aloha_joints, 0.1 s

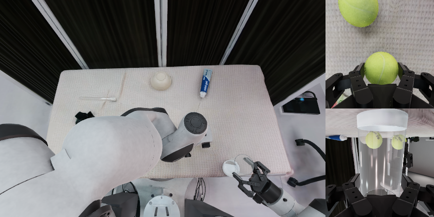R joints 40 -58 -131 -159 19 126 -14, 268 -309 103, 62 79 2, -79 62 1, 71. L joints -22 16 -19 -142 13 157 -18, 348 -73 54, 1 -1 -100, -98 -19 -1, 58. Camera 181 11 858, 38 3 -92, 10 -100 1
[-0.392, 0.273, -0.326, -2.483, 0.231, 2.747, -0.318, 0.68, 0.694, -1.018, -2.278, -2.774, 0.332, 2.198, -0.242, 0.84]

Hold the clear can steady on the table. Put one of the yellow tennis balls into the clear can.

[-0.365, 0.136, -0.395, -2.475, 0.098, 2.592, -0.234, 0.21, 0.687, -1.017, -2.271, -2.795, 0.356, 2.237, -0.269, 0.37]
